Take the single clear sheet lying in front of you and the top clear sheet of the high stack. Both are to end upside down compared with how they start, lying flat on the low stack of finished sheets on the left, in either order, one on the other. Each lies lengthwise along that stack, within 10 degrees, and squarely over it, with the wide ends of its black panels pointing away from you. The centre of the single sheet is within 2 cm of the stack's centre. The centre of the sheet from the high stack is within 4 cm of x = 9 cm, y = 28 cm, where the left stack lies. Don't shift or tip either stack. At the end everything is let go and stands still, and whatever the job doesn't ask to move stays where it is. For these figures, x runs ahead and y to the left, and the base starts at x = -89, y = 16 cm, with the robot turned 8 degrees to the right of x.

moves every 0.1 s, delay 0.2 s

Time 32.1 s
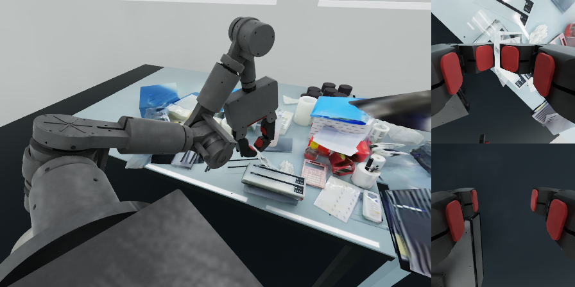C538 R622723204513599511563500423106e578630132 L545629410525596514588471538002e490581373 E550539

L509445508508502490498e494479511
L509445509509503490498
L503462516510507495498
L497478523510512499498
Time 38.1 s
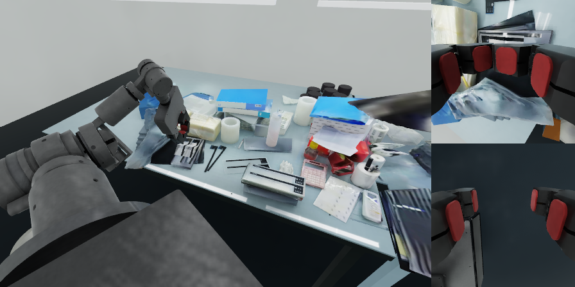C538 R622724204513599511563500423106e578630132 L463656462512590543476545414001e406596378 E550539

L494535478499499501500
L494535480
L494533479497500501500
L494532475494500502500e502515486
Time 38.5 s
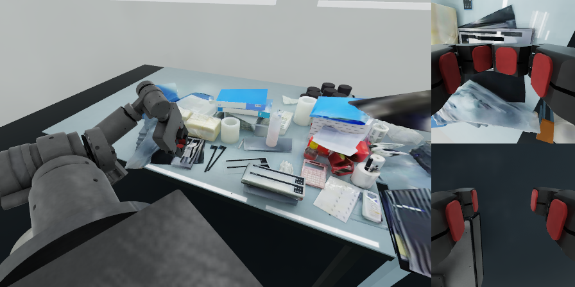C538 R622724204513599511563500423106e578630132 L460669454511590542476544413001e403605371 E550539

L496526482491500502500e510504503
L498522490489500503500
L500512496486500504500
L501503499485500504500
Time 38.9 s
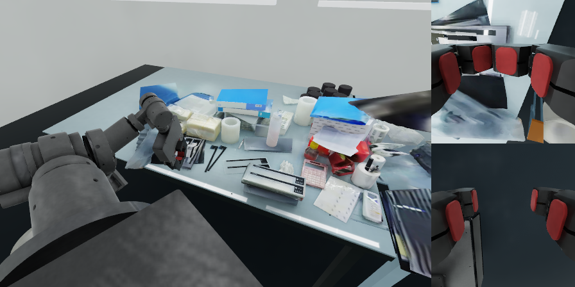C538 R622724204513599511563500423106e578630132 L458681446508594533475534409001e405608368 E550539

L502499501485500503500
L502502501484500503500
L502501501488500502500
L503499502493500501500
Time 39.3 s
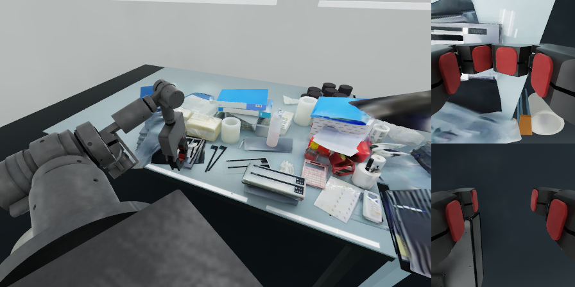C538 R622724204513599511563500423106e577630132 L458685445502599511474511404001e414597382 E550539

L502499501497501501500
L502499501
hold
hold
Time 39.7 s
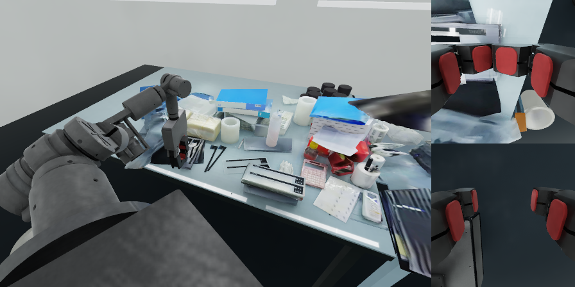C538 R622724204513599511563500423106e578630132 L458685446500600502473502404001e421590388 E550539

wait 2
L500491500499492499514
L500483501499485499508
L501478502499478499514
L501476503499473498500
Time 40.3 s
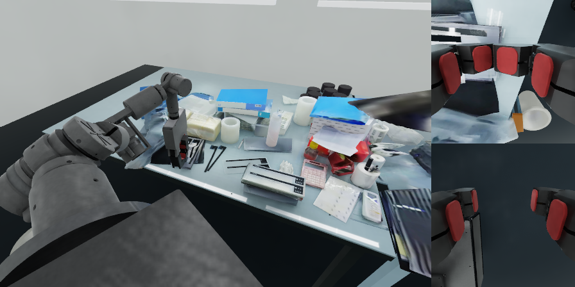C538 R622724204513599511563500423106e578630132 L458682445501600500484501401018e422589389 E550539

L502478503500471498514
L502482503500471498515
L503485503500471498519
L504485504501471498528
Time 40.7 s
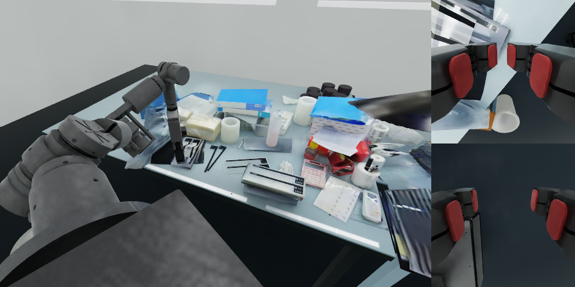C538 R622724204513599511563500423106e578630132 L459673447503600501525500403013e424587390 E550539

L504487503501472498517
L504488503501472498530
L505490503502471498521
L506491504502471499532
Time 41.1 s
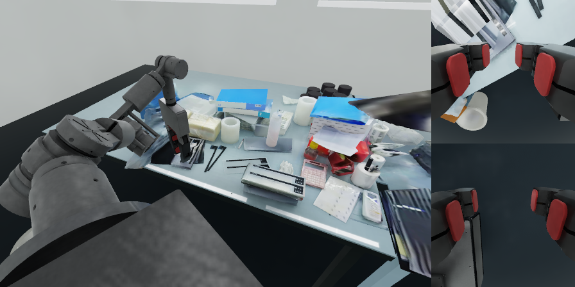C538 R622724204513599511563500423106e578630132 L460669448505600503559499419053e427588390 E550539

L507493504502471499523
L507494504502471499525
L506497503501478499516
L505498503501484499510
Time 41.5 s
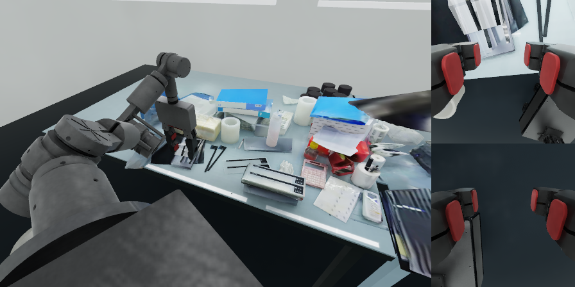C538 R622724204513599511563500423106e577630132 L463665449504600508587500451096e431591389 E550539

L503499501501492500500
hold
hold
hold
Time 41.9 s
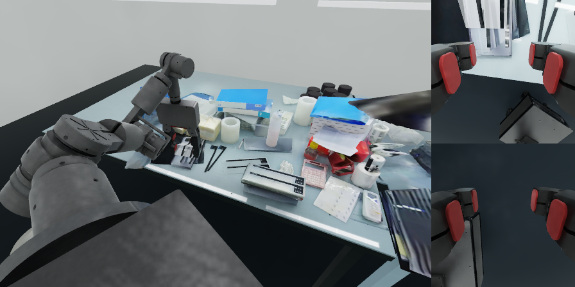C538 R622724204513599511563500423106e578630132 L465665450504599510595500469106e434592389 E550539

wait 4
B505502500
B509505500
B513508500
B516510500
B516511500
B516512500
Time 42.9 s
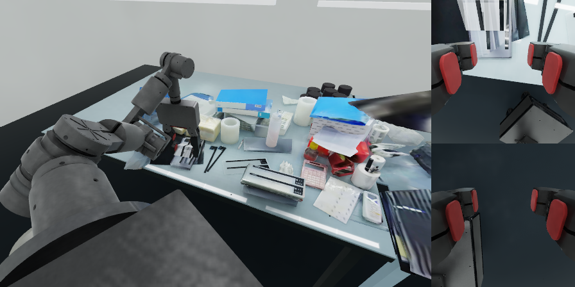C539 R624723204513599511565500424106e581630130 L462665447503599510596500471106e433592385 E550539

B516512500
B516512500
B516512500
B516512500
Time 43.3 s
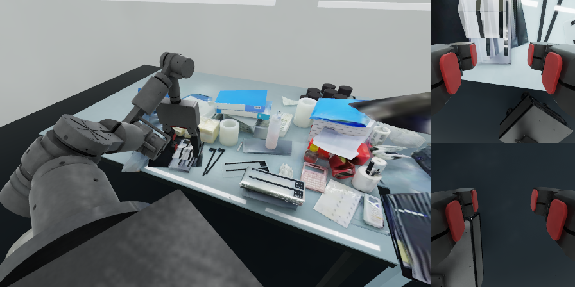C538 R622724201513599511563500423106e577630129 L463665447503599510595500469106e433592386 E550539

B516513500
B516513500
B516513500
B516513500
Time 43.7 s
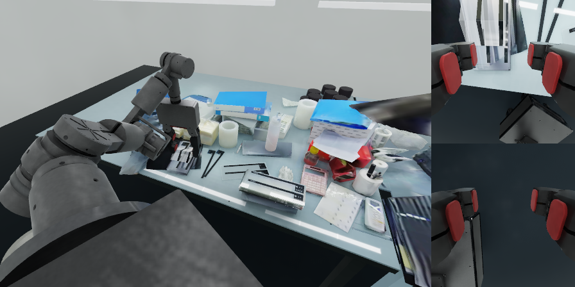C538 R620724199513599511563500422106e575631127 L463665446504599510595500469106e432592385 E550539

B516512500
B516512500
B516512500
B516512500
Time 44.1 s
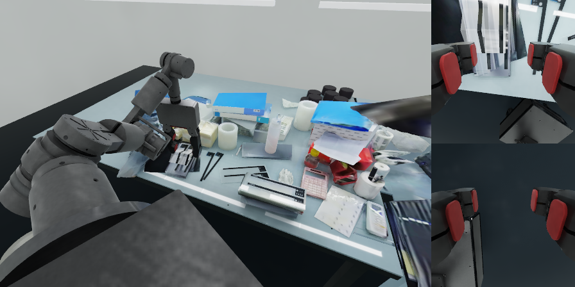C538 R621726201513599511564500423106e577632128 L459667445503599510596500470106e430594383 E550539

B516513500
B516513500
B516513500
B516513500
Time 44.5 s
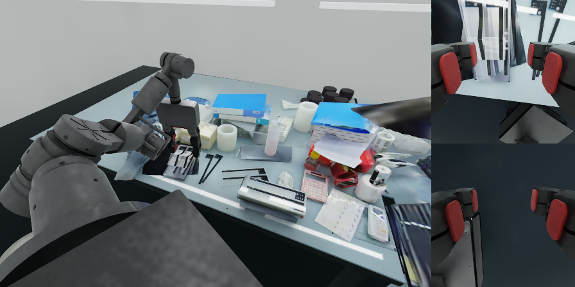C537 R623722202513599511564500423106e579629129 L462663446503599510596500470106e432591384 E550539

B516512500
B516512500
B516512500
B516513500
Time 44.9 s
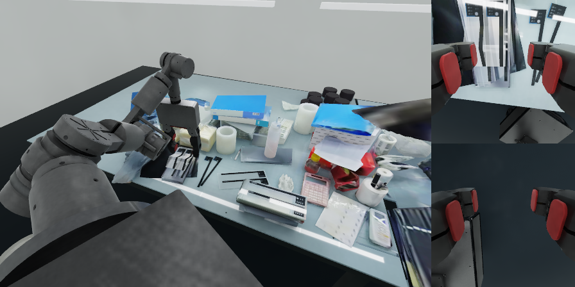C537 R622723202513599511564500423106e578629130 L463664447503599510595500470106e433591386 E550539

B516513500
B516513500
B516513500
B516512500
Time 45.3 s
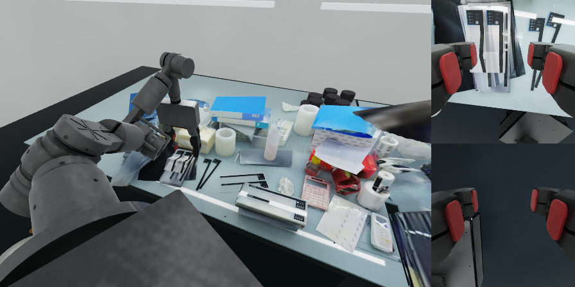C538 R624726200513599511564500424106e580633127 L463667443503599510596500471106e433595381 E550539

B516512500
B513509500
B509507500
B505505500
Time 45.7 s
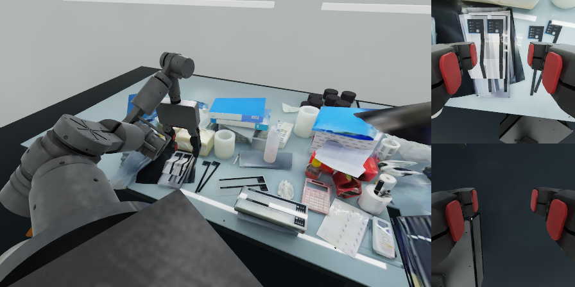C538 R623723205513599511564500423106e579629132 L465664450503599510595500470106e435591388 E550539

hold
hold
hold
hold
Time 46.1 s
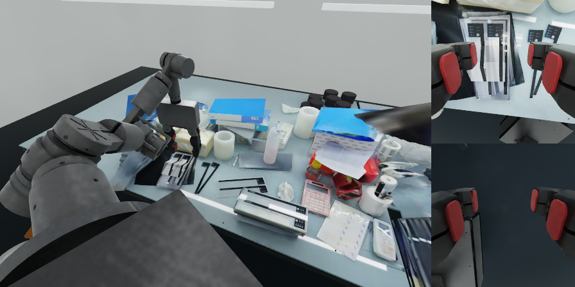C538 R621722204513599511564500423106e577628132 L462663449503599510595500470106e432590388 E550539

L501505506498500500500
L503511512497500500500
L505515516497501501500
L505519517496501501500
L505520516497500501500
L505521515498500500500
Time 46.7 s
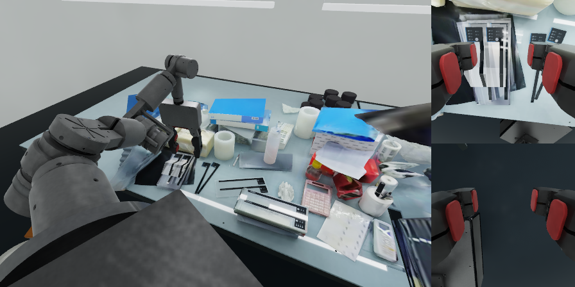C538 R621722204513599511564500423106e577628132 L463670455502600505595499469106e436584391 E550539

L504517510
L503511506499500500500
L501505502
hold
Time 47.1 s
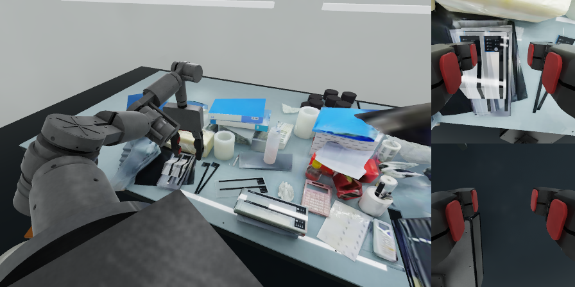C538 R621722204513599511564500423106e577628132 L464677459502600502595499470106e441578392 E550539

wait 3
L500501500
L500503501
L500503500
L500502500
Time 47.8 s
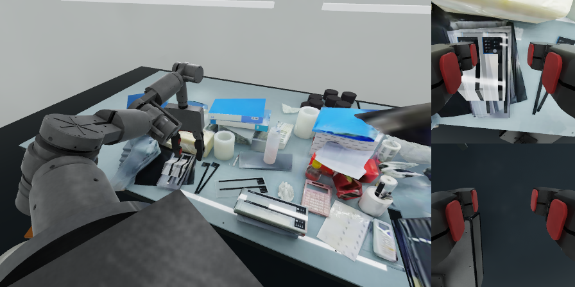C538 R621722204513599511564500423106e577628132 L465678459502600502595499469106e442577393 E550539

L500503500
L500503500
L500503500
L500502500
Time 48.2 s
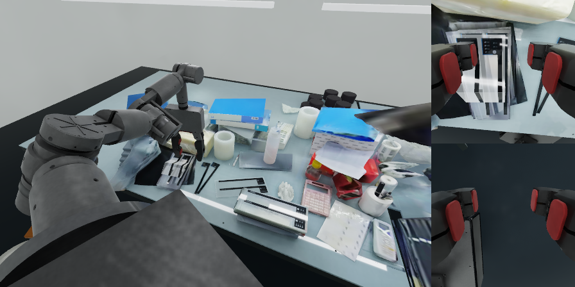C538 R621722204513599511564500423106e577628132 L465679459502600502595499469106e442577393 E550539

L500502500
L500503500
L500504500
L500502500
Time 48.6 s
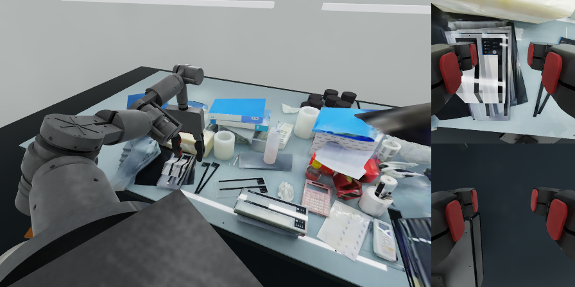C538 R621722204513599511564500423106e577628132 L465680459502600502595499469106e442577393 E550539

L500502500
L500503500
L500504500500501501500
L500503500
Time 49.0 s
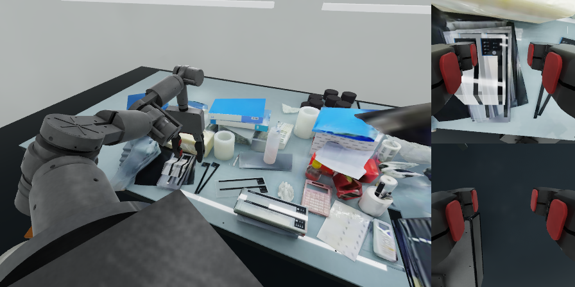C538 R621722204513599511564500423106e577628132 L465681459502600502595499469106e443578393 E550539

L500502500
L500503500
L500500500
L500500500
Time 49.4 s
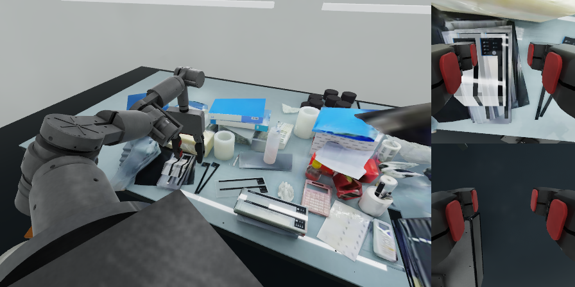C538 R621722204513599511564500423106e577628132 L465682459501600502595500469106e443578392 E550539

hold
L500500499
L500498499
L500498499
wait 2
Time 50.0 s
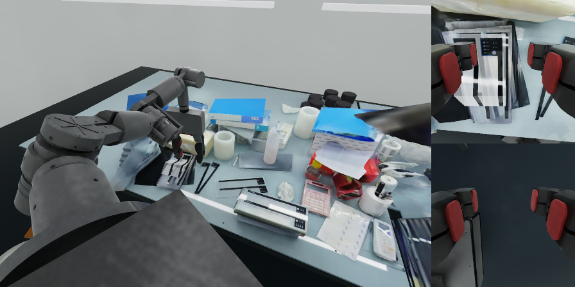C538 R621722204513599511564500423106e577628132 L465682459501600502595500468106e443578392 E550539

hold
L499497500
L500494500
L500495500500499500473
L500497501501499500473
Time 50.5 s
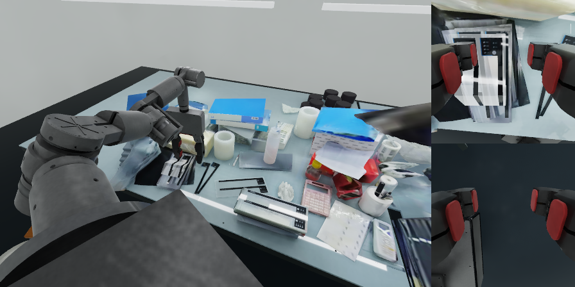C538 R621722204513599511564500423106e577628132 L465681459501600502595500468106e443578392 E550539

L500499500500500500483
L499501499500500500486
L500502500500500500486
L500505500500500500488
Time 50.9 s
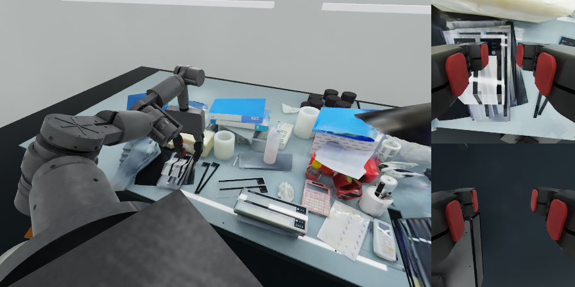C538 R621722204513599511564500423106e577628132 L465680459501600503595500469054e443578392 E550539

L501503500500500500521
L500502500500500500485
L500503501
L500503501500500500511
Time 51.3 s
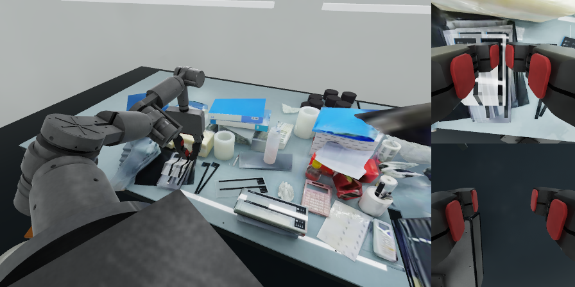C538 R621722204513599511564500423106e577628132 L465681459501600502595500469021e443579392 E550539

L500503500
L501503500500500500508
L500503500500500500506
L500503500500501500487
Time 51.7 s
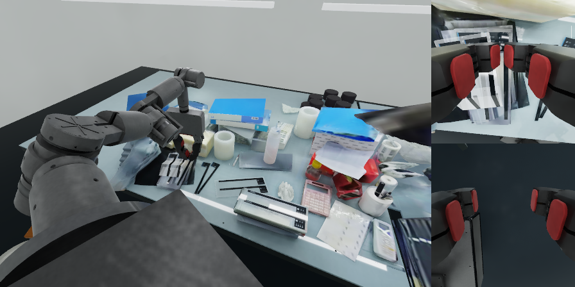C538 R621722204513599511564500423106e577628132 L465683459501600502595500470033e443579392 E550539

L501503500
L500503500
L500502500500500499513
L500502500
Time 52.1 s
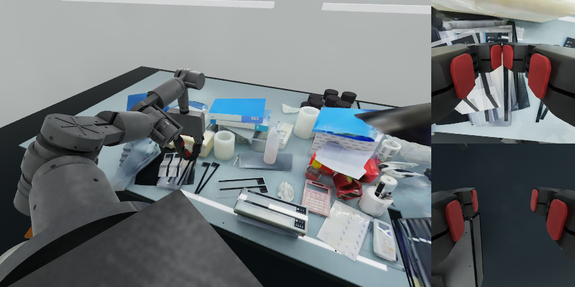C538 R621722204513599511564500423106e577628132 L465684459501600502595500469017e443579392 E550539

L500503500500500500493
L500502500500500500492
L500501500500500500496
L500501500500500500495
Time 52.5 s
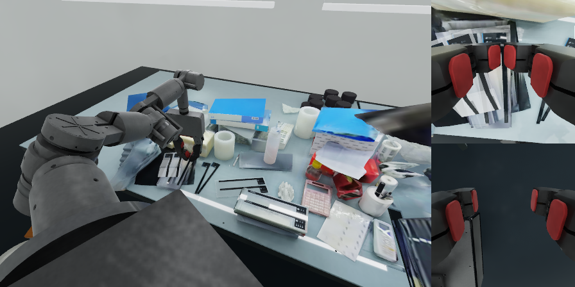C538 R621722204513599511564500423106e577628132 L465685460501600502595499469004e443579392 E550539

hold
hold
hold
hold
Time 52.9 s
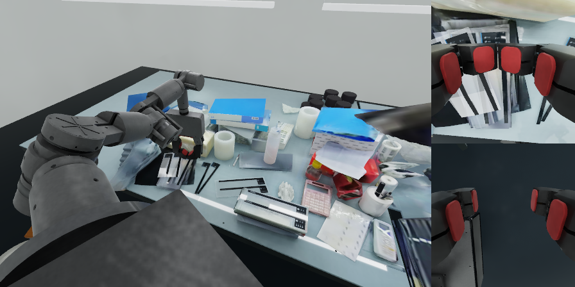C538 R621722204513599511564500423106e577628132 L465685459501600502595499469001e443580392 E550539

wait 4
L498494498500499500500
L494487496500498500500
L486489491499493501500
L479493487499489501500
L476497485499487500500
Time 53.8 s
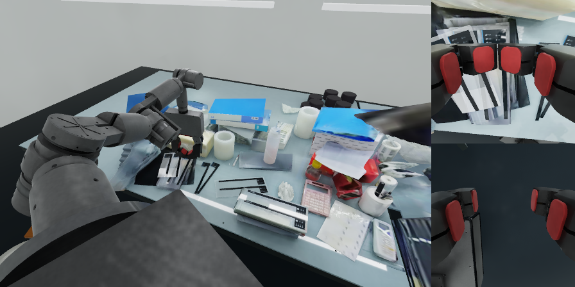C538 R621722204513599511564500423106e577628132 L463683458501600502596499471001e441581391 E550539

L474499484499487500500
L475503484499489501500
L476506485499491501500
L484508489499494500500
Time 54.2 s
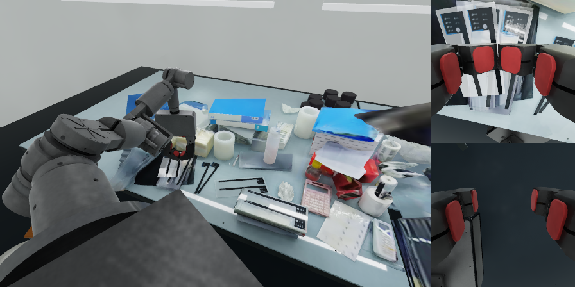C538 R621722204513599511564500423106e577628132 L453682451500600501600500491001e433589388 E550539

L491509494500497500500
L496505498
L498501499
hold
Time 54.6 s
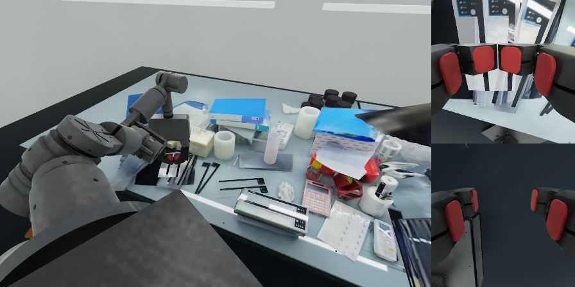C538 R622722205513599511564500423106e577628132 L447684448500600500600500496001e429593386 E550539

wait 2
L500501500
L500502500
L500502500
L500502500
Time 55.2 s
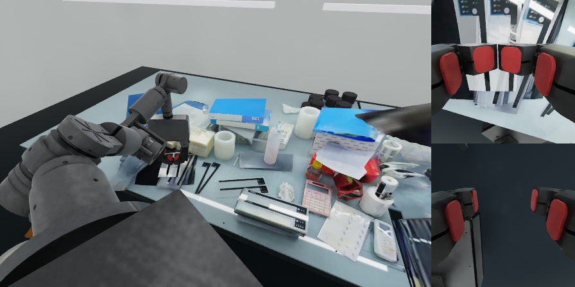C538 R621722204513599511564500423106e577628132 L448685449500600501600500496001e429593386 E550539

L500502500
L500502500
L500502500
L500503500
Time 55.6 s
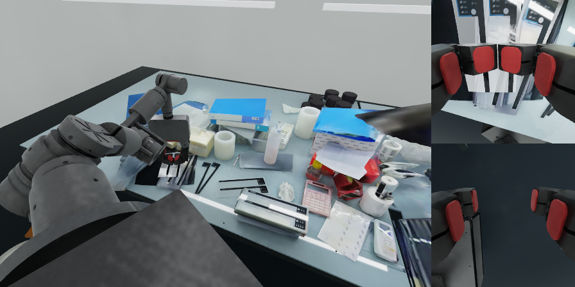C538 R621722204513599511564500423106e577628132 L448685449500600501600500496001e429594386 E550539

L500503500
L500502500
L500502500
L500502500
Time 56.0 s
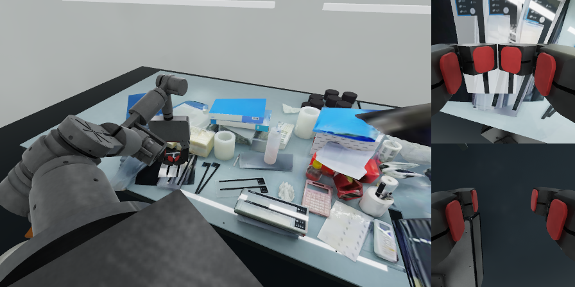C538 R621722204513599511564500423106e577628132 L448686449500600501600500496001e429594385 E550539

L500502500
L500502500
L500503500
L500503500
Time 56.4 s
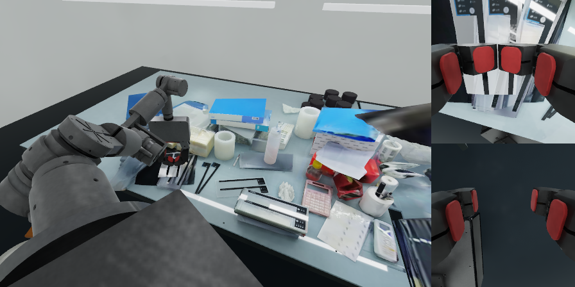C538 R621722204513599511564500423106e577628132 L448687449500600501600500496001e429594385 E550539

L500500500
L500500500
L500500500
L500498500
L500497500
L500498499
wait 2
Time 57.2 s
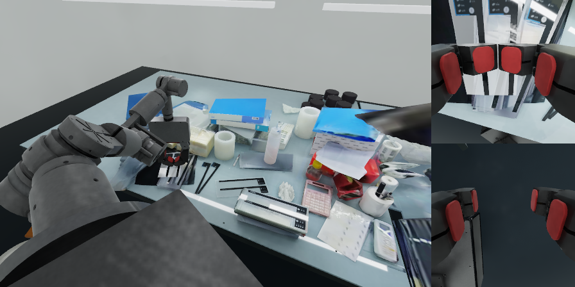C538 R621722204513599511564500423106e577628132 L448687449500600501600500496001e429594385 E550539

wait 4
L500501501
hold
hold
hold
L501504500
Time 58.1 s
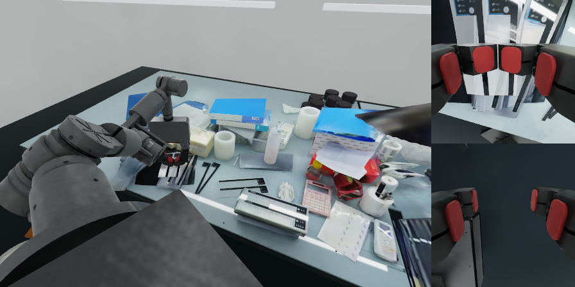C538 R621722204513599511564500423106e577628132 L448687449500600501600500497001e429595385 E550539

L502506499
L503503499500502500500
L504500499
L504499499500502500500
L504499499
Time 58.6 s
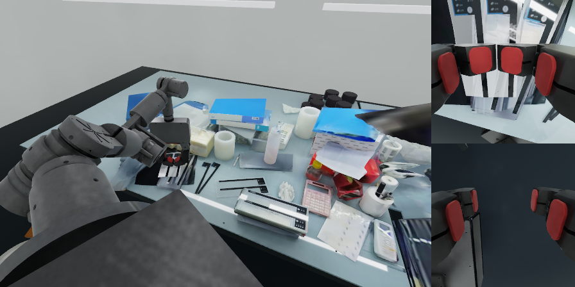C538 R621722204513599511564500423106e577628132 L448689449500600501600500495000e429595385 E550539

L503499499500502500500
L502499499
hold
L500501500
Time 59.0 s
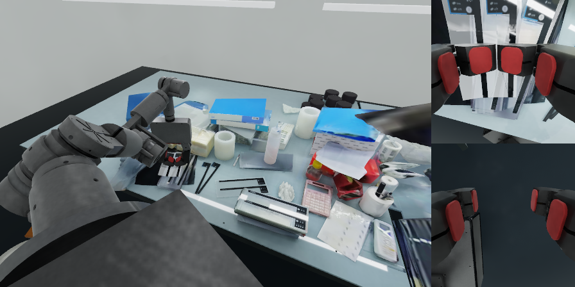C538 R621722204513599511564500423106e577628132 L449688449500600501600500493000e430595385 E550539

L500503500
L500504499
L500500500
L500500500
hold
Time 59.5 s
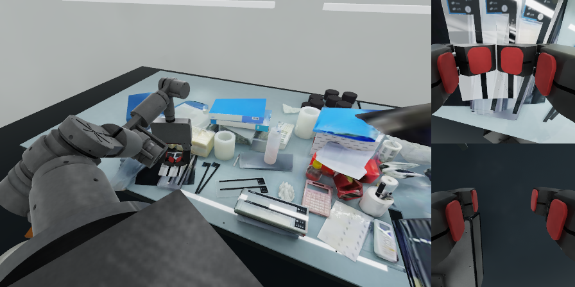C538 R621722204513599511564500423106e577628132 L450689449500600501600500493000e430595385 E550539

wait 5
L500499500
L500497500
L500496500
L500496500
L500498500
hold
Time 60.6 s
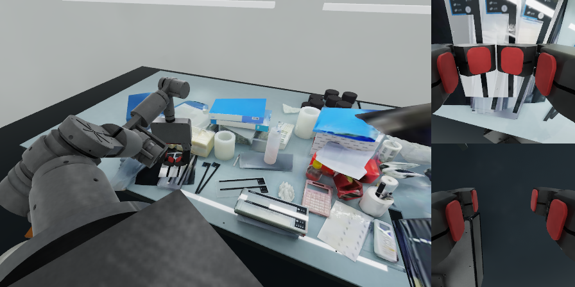C538 R621722204513599511564500423106e577628132 L449688448500600501600500492000e430595385 E550539

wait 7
L500501500
hold
hold
L500501500
hold
L500501500
hold
L500501500
L500501500
hold
hold
hold
hold
L500500499
L501500498500501500500
L501500496
L501500496500502500500
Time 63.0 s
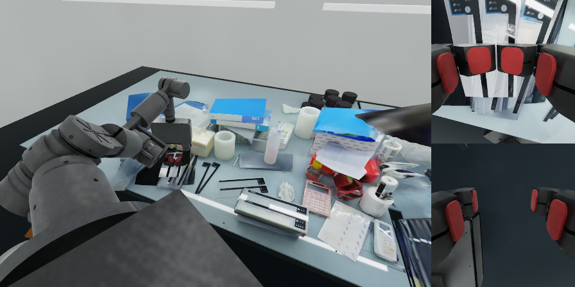C538 R621722204513599511564500423106e577628132 L450689448500600501600500492000e429596385 E550539

L501500496
L501500497
L500500497500501500500
L501500496
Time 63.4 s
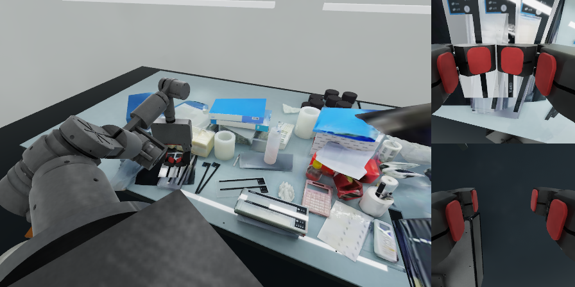C538 R621722204513599511564500423106e577628132 L450689447500600501599500490000e429597384 E550539

L501500496499502500500
L501500497
L501499498
L501499498
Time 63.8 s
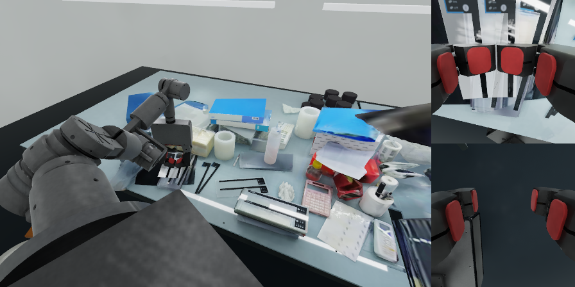C538 R621722204513599511564500423106e577628132 L450689446500600501599500488000e429597383 E550539

hold
hold
hold
hold
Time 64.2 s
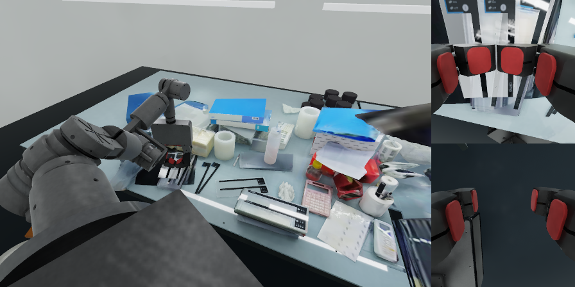C538 R621722204513599511564500423106e577628132 L450689445500600501599500488000e429598383 E550539

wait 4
L500500498500501500500
L500500497
L500500496500502500500
L501500497
L501500497500502500500
L501500496
